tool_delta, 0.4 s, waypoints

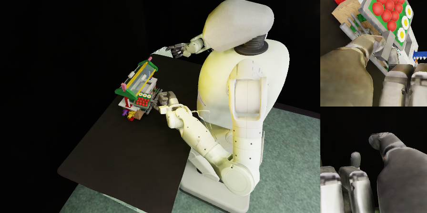R 53 680 1144, -98 5 -22, 11 -75 -65, 26, tips -32 -79 199, -28 -110 198, -15 -76 100, 4 -80 92, 22 -87 79. L -28 685 619, -88 33 36, 31 -19 93, 12, tips -30 94 190, -30 113 190, -12 79 98, 5 80 91, 24 86 80. Camera 863, 0 76 65, 100 0 0

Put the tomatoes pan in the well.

R500500500500500500502t500500500i500501500l500500500 L492598515492491508488t500500500m500500500r500500500
